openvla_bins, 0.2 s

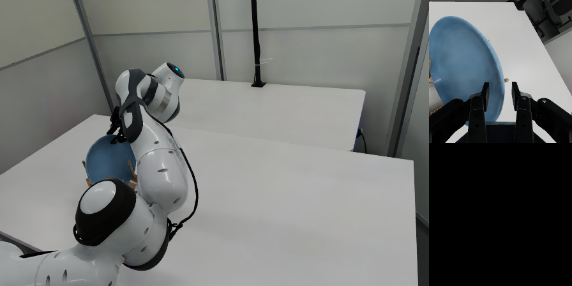R -353 -21 1065, -69 55 47, -44 -83 34, 36. Camera 736, -13 -83 -54

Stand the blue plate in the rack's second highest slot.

138 120 121 128 128 128 122
